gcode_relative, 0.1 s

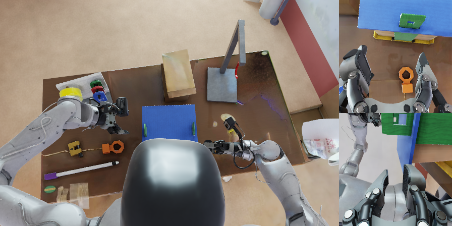R 344 -132 176, 3 100 -7, 8 -8 -99, 24. L 401 196 200, 17 -67 -72, -97 -24 0, 77. Camera 74 -3 1224, 35 2 -93, 10 -99 1

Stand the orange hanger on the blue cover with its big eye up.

T1 G91 G1 X-0.5 Y1.8 Z3.7 A-0.3 B-0.9 C-0.5 S24.8
T2 G91 G1 X-2.2 Y-1.0 Z-4.2 A0.9 B0.5 C0.0 S75.9
